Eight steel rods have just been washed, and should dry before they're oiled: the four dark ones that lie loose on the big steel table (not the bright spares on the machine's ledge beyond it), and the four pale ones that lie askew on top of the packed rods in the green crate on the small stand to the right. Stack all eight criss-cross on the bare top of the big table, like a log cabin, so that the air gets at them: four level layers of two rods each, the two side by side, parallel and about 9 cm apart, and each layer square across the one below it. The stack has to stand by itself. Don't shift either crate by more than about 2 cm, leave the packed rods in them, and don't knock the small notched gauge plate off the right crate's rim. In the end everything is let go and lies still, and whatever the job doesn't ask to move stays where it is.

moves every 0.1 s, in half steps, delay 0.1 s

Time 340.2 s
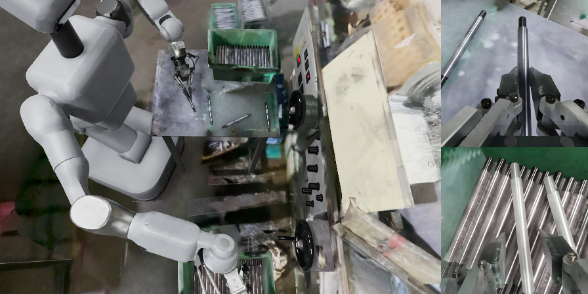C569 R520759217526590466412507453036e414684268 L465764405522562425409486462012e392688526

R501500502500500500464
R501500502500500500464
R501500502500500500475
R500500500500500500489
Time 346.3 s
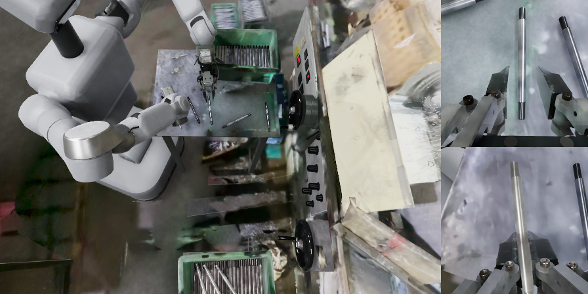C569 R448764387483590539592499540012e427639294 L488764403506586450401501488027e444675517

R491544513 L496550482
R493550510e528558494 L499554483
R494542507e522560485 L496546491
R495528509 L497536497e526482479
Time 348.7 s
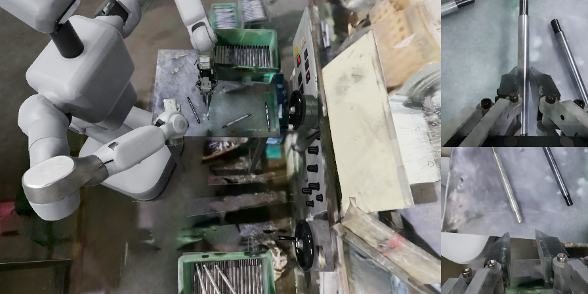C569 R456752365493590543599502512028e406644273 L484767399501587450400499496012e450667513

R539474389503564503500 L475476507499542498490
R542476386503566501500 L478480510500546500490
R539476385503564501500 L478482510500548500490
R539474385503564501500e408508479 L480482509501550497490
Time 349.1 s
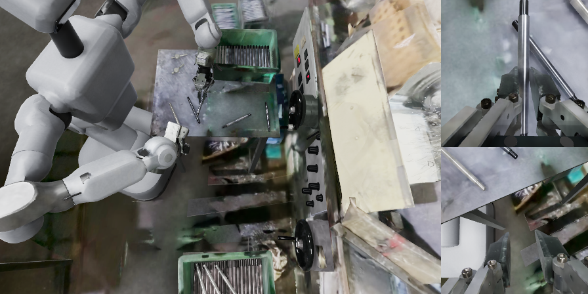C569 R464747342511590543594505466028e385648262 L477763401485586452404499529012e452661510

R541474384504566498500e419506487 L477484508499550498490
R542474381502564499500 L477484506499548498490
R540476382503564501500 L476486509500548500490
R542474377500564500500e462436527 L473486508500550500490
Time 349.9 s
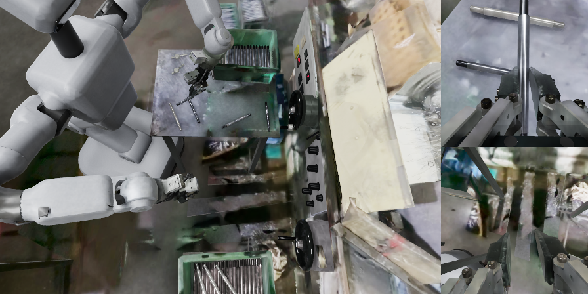C569 R480738296543588521527510404028e364640263 L465757405457586474447500585012e462650497

R537474375499564498500 L469500504499522498490e508506494
R537476379499562498500 L466506503500514500490
R537476381499562498500e536456530 L471512498498508501490
R539476380499564498500e547456531 L479516499
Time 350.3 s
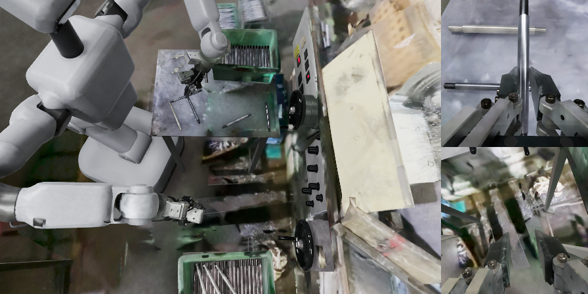C569 R488733272549587501481512403028e367633267 L459758406455587480459500591012e464650495

R535478376497564499500 L487516500
R536482378499562498500 L491512500
R537486379499560498500 L493508499
R540500382497550497500e536598444 L496504500
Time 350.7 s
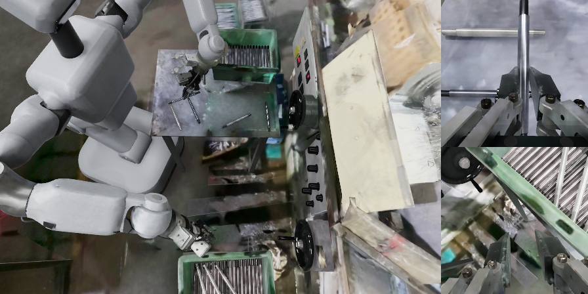C569 R495729247545587478439512422028e377630271 L457761406454587480460500592012e465651495

R548516394504542494500e540610444
R544546409505528496500
R540564420503516497500
R524572443501506502500e539566484
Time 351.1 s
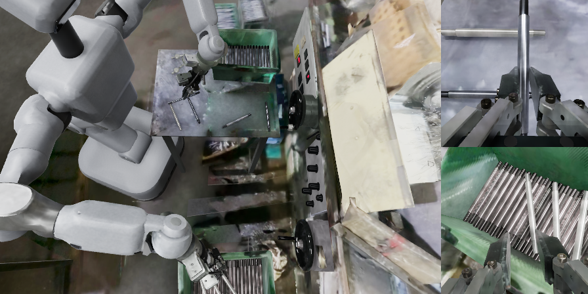C569 R503734226540586467421514440028e385646263 L457761406454587480460500592012e465651495

R517568461e524572480
R513552485
R506536495
R505512497
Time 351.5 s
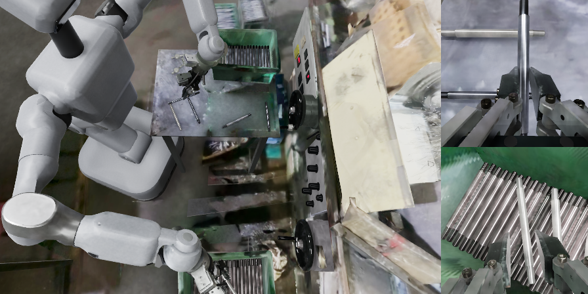C569 R506746219539586467420513441028e391656261 L457761406454587480461500592012e465651495

R504502500e497514495
R505498502e496512495
hold
hold
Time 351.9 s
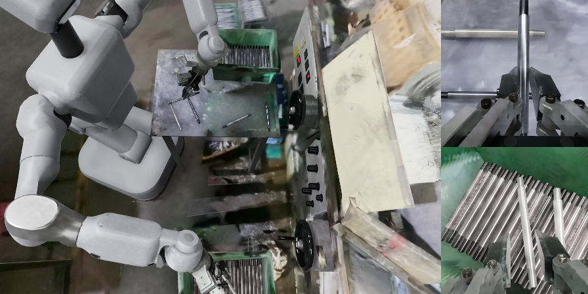C569 R507747219539586467420514441028e391658260 L457761406454587480461500592012e465651495

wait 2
R505516491 L489516496
R508532485 L480532494500498500490
R510548484 L474542497
R510554484e513548494 L474548497
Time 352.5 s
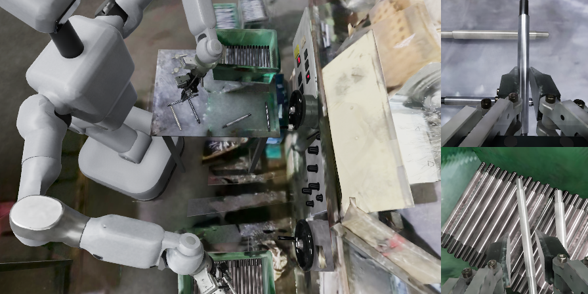C569 R508750217539586467420514441028e393660260 L455765404455587479460501592012e467652494

R506546489e505548491 L481540498
R502538499 L487528501
R502520499 L496516502
R502510499 L499510503
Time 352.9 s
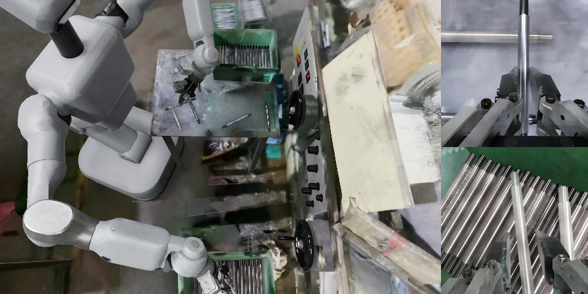C569 R509758215539586467420513441028e395666260 L451772404454586479460501592012e470655491

R503502503499500498472 L503504501502498499516
R503500503499498498472e494508496 L503502501502498499516
R502502504500498500482 L502500499500500500514
R501502502502500499489 L502500499500500500505
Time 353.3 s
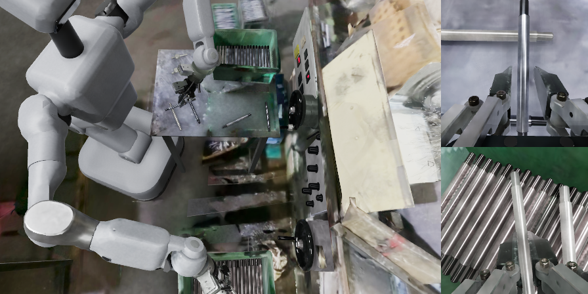C569 R509759215539586467420514441012e394667259 L451773404454587480460500591024e470655491

R501500502500500500489
R501500502500500500489
hold
R501490502 L503494501
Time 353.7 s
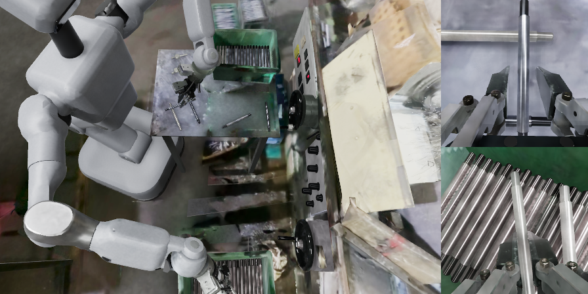C569 R509759215539586467420514441012e394668259 L451773404454587480460500592027e470655491

R501480502 L503486503
R503450501 L517470503
R504422498 L525460502
R506386499e478486495 L556460496499494498500
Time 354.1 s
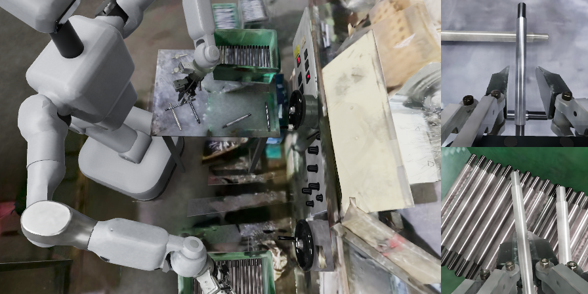C569 R508754215538586467420513441012e393666259 L453769405454586480460499591027e469654492

R507368501e479486497 L577464495499490498500
R505362524501498493490 L602474492500480496500
R496364544500496496490 L615482491500472496500e501508502
R482400581499488498490 L617486492503462497500e503514505
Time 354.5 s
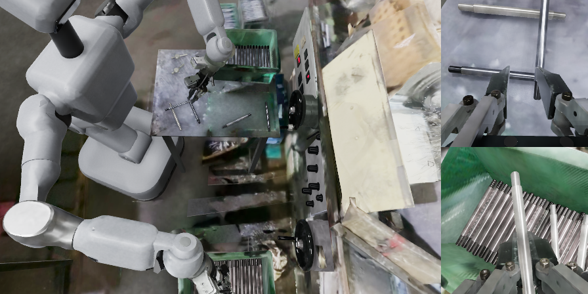C569 R507731218538586467420513441012e389662258 L468763404457587476450500587027e468652493

R476430610498482496490e448504487 L617490490503456497500
R467476628499474498490e441524481 L615492491503456497500
R467502634501470497490 L617492490503454497500
R462522632500468500490 L617492490503454497500
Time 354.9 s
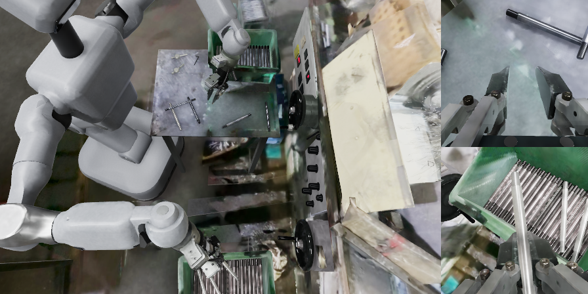C569 R500721243544586474431513429012e378662256 L494760401469588465423499564027e469653492

R461526630498466501490 L616494493503456497500
R462522632497466499490 L614494493503456497500
R462522632499466498490 L616494493503454497500e517512483
R462522632499466498490 L615492491503454497500e519514480
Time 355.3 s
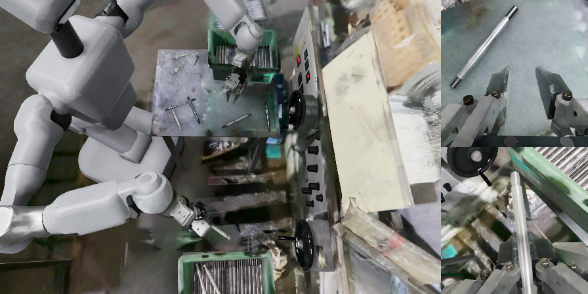C569 R493727266547586482447512416012e371665255 L514759399482589459408499539027e471654489

R460524629498466501490e485522496 L612492490502454499500
R461528630498466501490e494522496 L612494490502460499500
R461528630500466500490 L616498493504464498500
R459528631500466500490 L609506492504470498500
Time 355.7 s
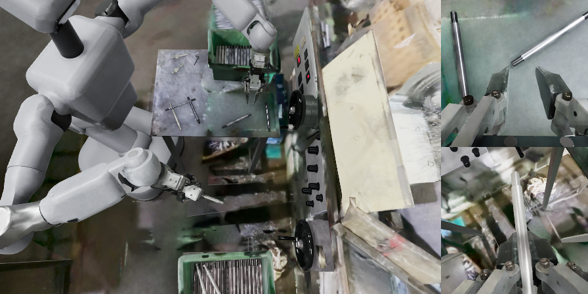C569 R486732292550586493469511406012e369668254 L537758397495590457400499509027e476656482

R460528629497468499490 L600510491501478497500
R460528633497466499490 L576520493502486499500
R459530634498464501490 L557524494500492500500
R459530631498466501490 L528524494
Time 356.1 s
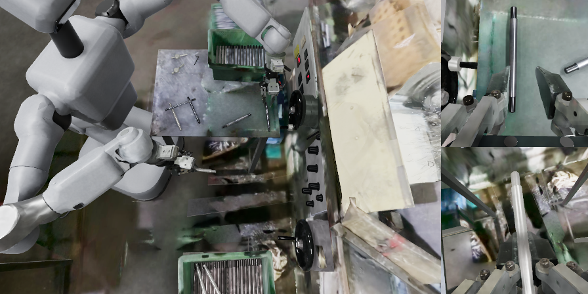C569 R478738318551586504491509401012e373669255 L554761395502591458400500495027e482659472

R459530631500466500490 L513520499
R458532632500466500490 L504510498
R457532630498466501490
R455534631498466501490
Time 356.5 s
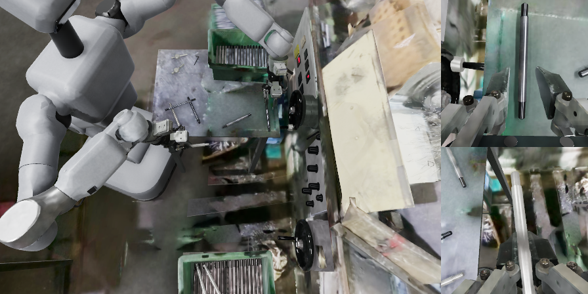C569 R470744344549586515515508401012e386668257 L556764394502591458400499494027e484662470

R457534630498466501490
R459540625498472501490
R463542621498476501490e621536561
R470546598499484503490e601548557
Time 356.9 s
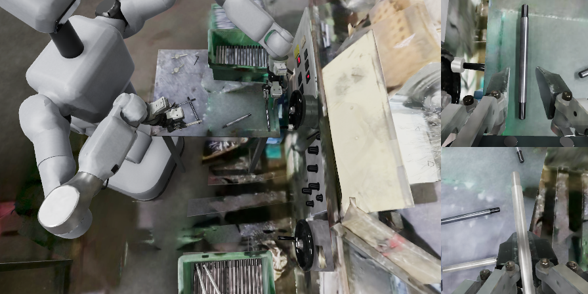C569 R463751369545586523534507406012e407669265 L557764394502591458400499494027e484662470

R482546579501490502490
R496538544
R499532518
R503516503
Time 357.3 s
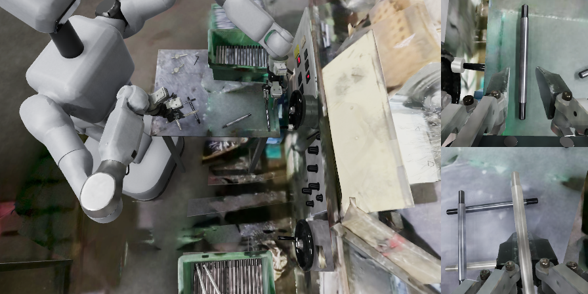C569 R460759382543586526541507409012e422676274 L557764394502591458400499494027e484662470

R501506502
hold
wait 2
R509516505 L498516492
R516532510 L497532484500502500500
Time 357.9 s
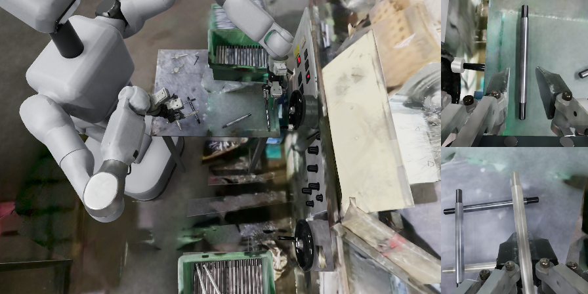C569 R460761383543586526540507409012e423678275 L557764394502591458400500494027e484662469

R512546512501502502490 L494548483
R510552513 L495552485
R504544509 L496544491
R502534504 L497532493
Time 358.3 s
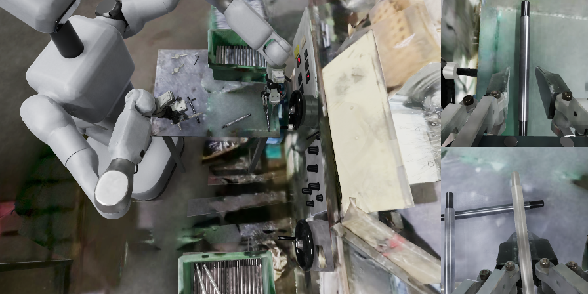C569 R463769385544586526540507409012e426683277 L556773391502591458400500495027e486666467

R501518502e501522502 L501516497
R500510500e498518501 L500508500
R500502500500500500517 L500502500502500499473
R502500499500502500517 L500502500502500499473
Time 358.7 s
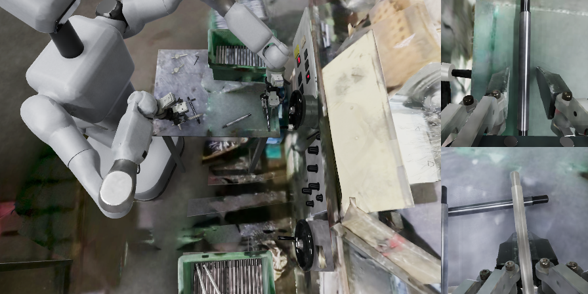C569 R463773386543586526540507409013e426686278 L556776390502591458400500495022e487668465

R502500499500502500514 L497502499500502500482
R502500499500500500505 L498500501500502500488
L496500502500500500488
L499500503500500500488
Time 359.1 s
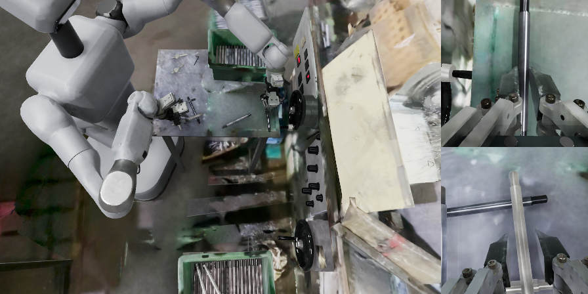C569 R463773385543587525539507408027e426687278 L556776390502591458400500496012e487668465

hold
R497488499 L500494500
R495478498 L502486499
R493456481499502498500 L494468501
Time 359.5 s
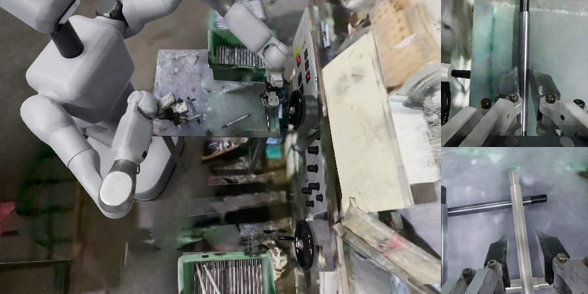C569 R463772385543587525539508408027e425686277 L556776390502591458400500496012e486667466

R493442461 L486454502
R506438422497510497500 L458452504500498500490
R516440391496520495500 L434454506
R523446373494532496500e401480438 L405462504499496503490
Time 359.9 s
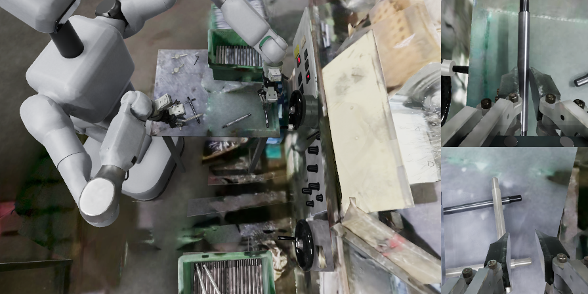C569 R462762374544587522534506406027e416679270 L551768392503591458400500494012e483662472

R522452366494538496500e405488447 L392468506498492505490
R524456366494542496500 L381474505497490508490
R525458363493544499500 L383474504498490505490
R527458364495544498500 L381474505498490505490
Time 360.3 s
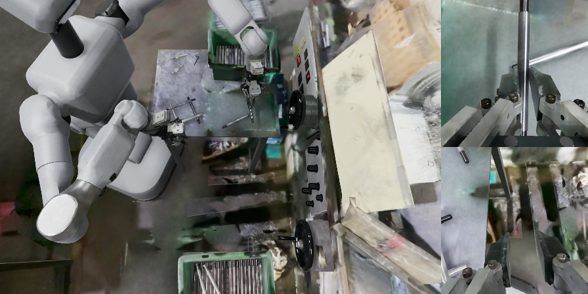C569 R466753347548587504507501400027e398675260 L531763395503591458401497485012e473658487

R528456361496544495500 L381476505496488506490e446482558
R526458360496544495500 L384476506496486506490e443482553
R526458360495544498500 L384478512499488507490
R526458360495544498500 L383478510499488507490
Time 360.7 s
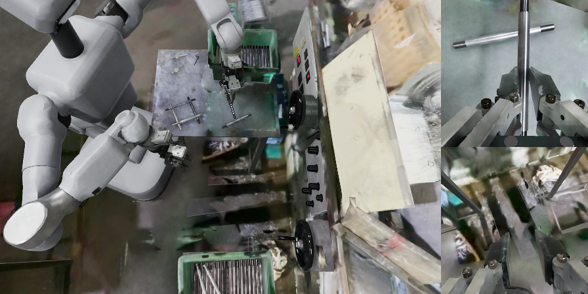C569 R471746319548587486476498403027e383672256 L509758397504591458404492474012e462655500

R526458360497544497500 L384478507498486505490e438460533
R523460359498542496500 L384480512497488503490
R523458359497542495500 L384484512497490503490
R518458359497542497500 L391492507497494503490e445484528
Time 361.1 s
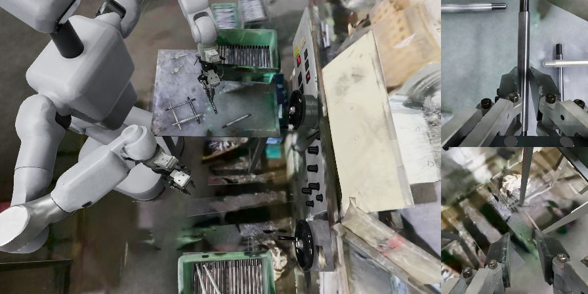C569 R475738291542586470448496414027e376671254 L487754400505590457408488464012e450652508

R517458362498542496500 L399496505499496503490e452490525
R518456359497544497500 L422508503
R517458360497544499500e510468507 L442516498
R516462363496544502500e523446511 L469518495e505466482
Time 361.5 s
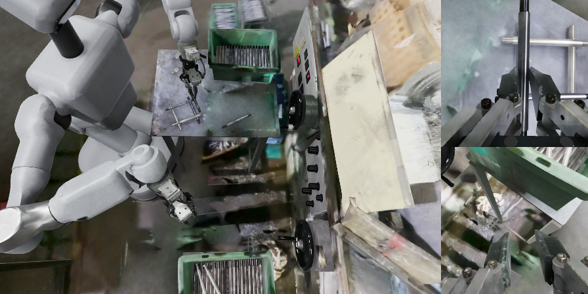C569 R478730263532584457425495434027e374669255 L469755401505590457409486461012e442650512

R513464357495546504500 L486518493e515444466
R516486358496540506500 L496512502
R516510358497534508500 L495506503
R511556382500524509500 Le502452471
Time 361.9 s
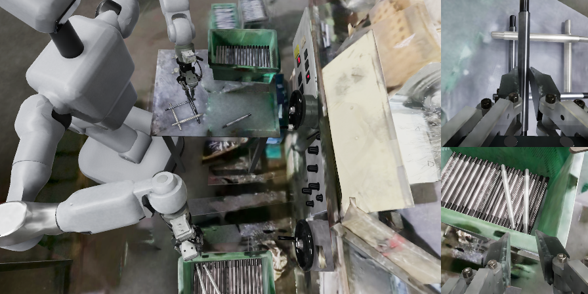C569 R482725235517584449410492458027e381661257 L467758401505590457409486461012e443644508

R508586404501516506500 Le504436461
R500594438502510510500
R497584460503510512500
R502558481503504505500 L501498497e502454466
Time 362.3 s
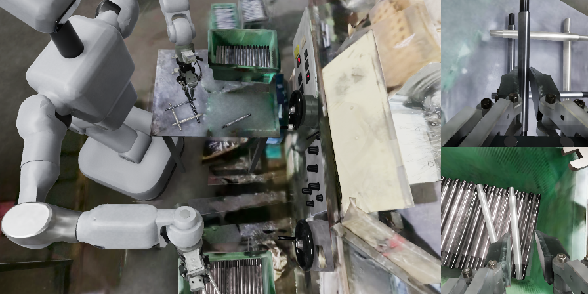C569 R484741218506585448406487468027e389665258 L467758401505590457409486461012e444637504

R501540488 Le502442457
R499520494
R497508497
hold
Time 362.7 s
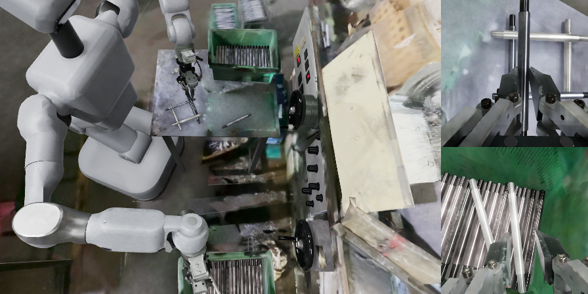C569 R484746216505586449406487469027e391667258 L467758401505590457409486461012e444633501

hold
hold
hold
hold
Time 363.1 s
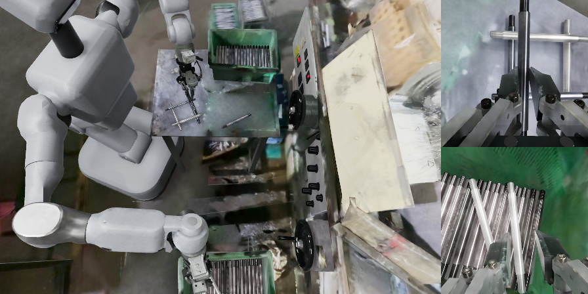C569 R484746216505586449406487469027e391667258 L467758401505590456409486461012e444632500

hold
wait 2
R503518492 L505516496
R508534483 L507532490
R503550479 L509544491
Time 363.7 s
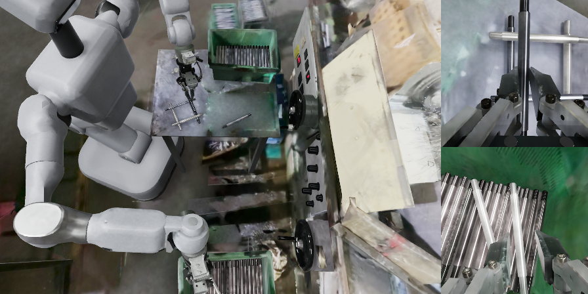C569 R485748215506586449406487468027e392667259 L467760400505590456409486461012e447632499

R503556479 L509550491
R500546485 L506542495
R498536492e506530499 L504530498
R498520496e504526498 L504516498
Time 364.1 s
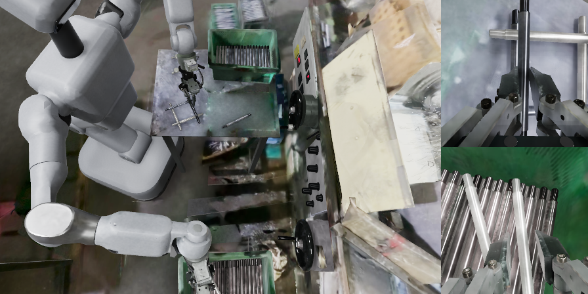C569 R486757212505585448406487468027e395671259 L468768398505590456409486461012e455636495

R496514502 L504510500
R497504497501502502473 L504504500499498498516
R499500498501502502473 L504502500500498500516
R500500500500500500482 L501502502500500500514
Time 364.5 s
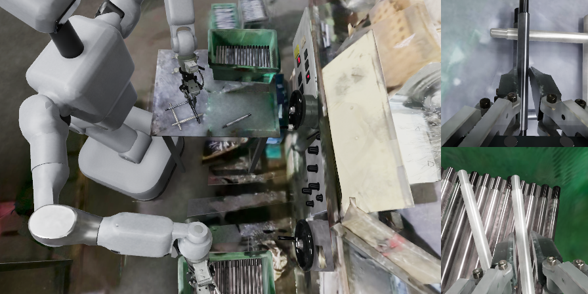C569 R486759211504586449406486469015e395673259 L468770398505590456409486460018e457637494

R500500500500500500489 L503502501500500500505
R500500500502500499489
R500500500502500499489
hold
